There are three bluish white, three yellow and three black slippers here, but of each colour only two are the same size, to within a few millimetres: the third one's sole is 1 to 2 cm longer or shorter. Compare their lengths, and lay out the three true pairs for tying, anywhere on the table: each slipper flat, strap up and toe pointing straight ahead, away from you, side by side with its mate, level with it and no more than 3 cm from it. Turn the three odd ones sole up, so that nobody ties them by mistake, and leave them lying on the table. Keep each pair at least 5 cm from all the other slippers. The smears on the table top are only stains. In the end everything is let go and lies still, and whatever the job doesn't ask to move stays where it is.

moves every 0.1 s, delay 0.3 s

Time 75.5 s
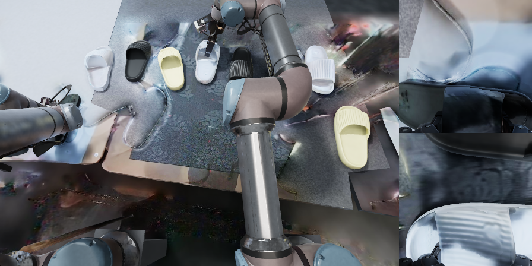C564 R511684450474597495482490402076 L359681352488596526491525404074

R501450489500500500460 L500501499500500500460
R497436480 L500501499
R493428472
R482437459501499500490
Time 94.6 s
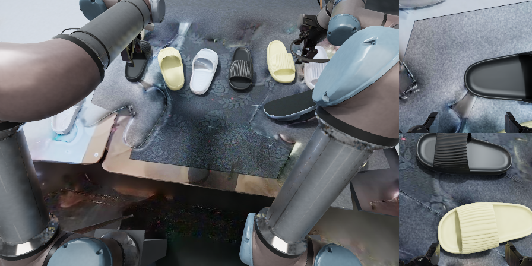C564 R600660419488597520506480598087 L439661414498599487516513598087

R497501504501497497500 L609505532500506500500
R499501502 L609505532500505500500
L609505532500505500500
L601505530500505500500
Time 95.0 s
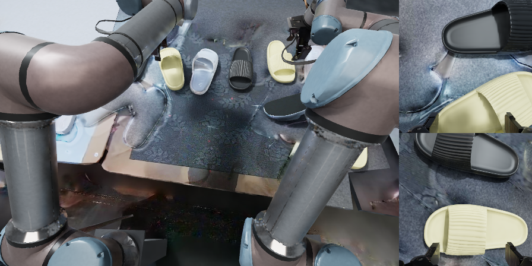C564 R597660424497597523490477597087 L465661422497599488521512597087

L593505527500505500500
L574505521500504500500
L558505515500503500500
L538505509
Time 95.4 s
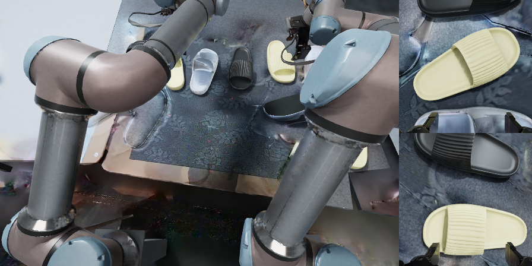C564 R597660425498597523489477597087 L491662430497599489525512596087

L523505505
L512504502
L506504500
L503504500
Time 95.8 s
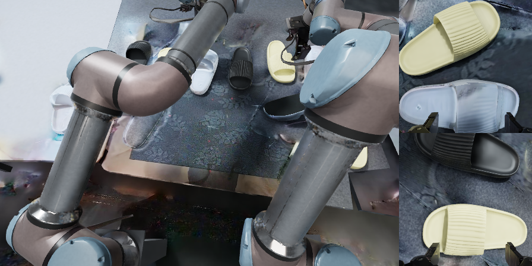C564 R597661425498597523489477597087 L506662435497599489528511595087

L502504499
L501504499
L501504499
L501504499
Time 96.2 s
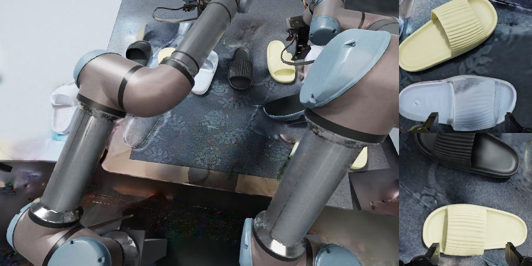C564 R597661425498597523489477597087 L508662435497599489528511595087

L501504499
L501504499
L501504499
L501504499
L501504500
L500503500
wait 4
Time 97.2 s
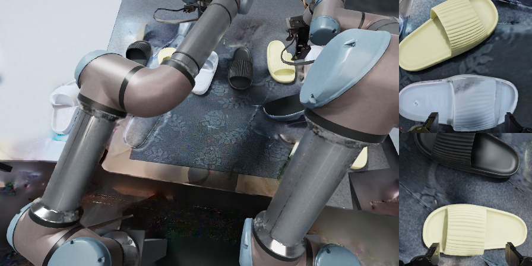C564 R597661425498597523489477597087 L508663435497599489528512595087

R500505500 L500505501
R499511501 L500511501
R499524502 L500524501
R499536503 L500536500
R498544504 L500542500
R499547504 L500546500
R499545505 L499542499
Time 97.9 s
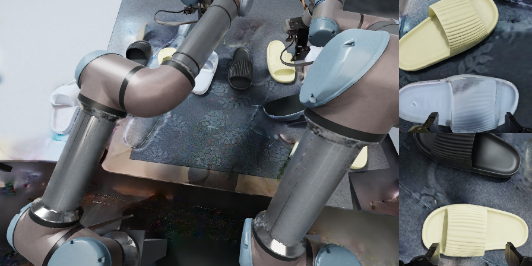C564 R597663425498597523489477597087 L508666435497599489528512595087

R499541505 L499540498
R499532504 L499532498
R499525504 L499525498
R499517502500500500460 L499516498500500500460
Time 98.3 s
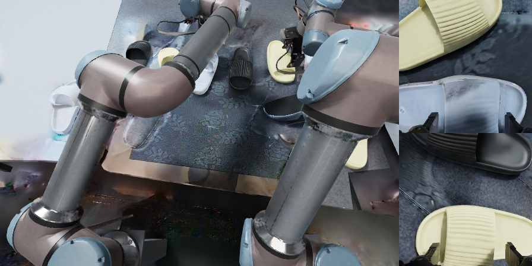C564 R597673426498597523489477597087 L508676435497599489528512595087

R499511502500500500460 L500510499500500500460
R499507501500500500460 L500506499500500500460
R500504500 L500503500
R500495500500500500460 L500494499500500500460
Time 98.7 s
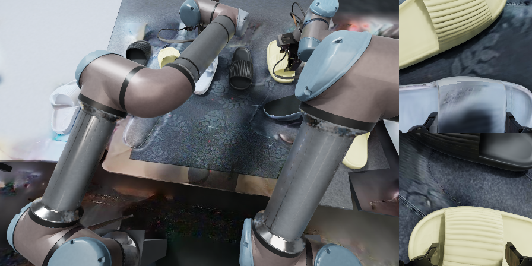C564 R597679427498597523489477597087 L508682435497599489528512595087

R500487500500500500460 L499486499500500500460
R500467500500500500460 L499467498500500500460
R500447500500500500460 L498449496500500500460
R498427499500497500490 L496428495
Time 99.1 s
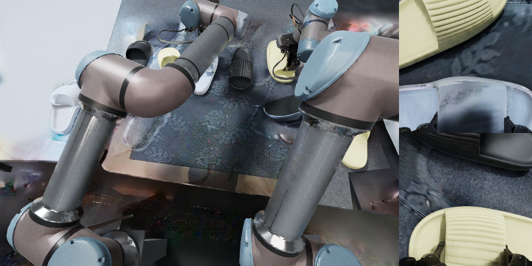C564 R597680427498597523489477597071 L508683434497599489528512595076

R496415497500495500490 L492414493
R487421488500483500490 L479419488501499500490
R479431479500473500490 L467426484501498500490
R465456466500456500490 L446449477501497500490
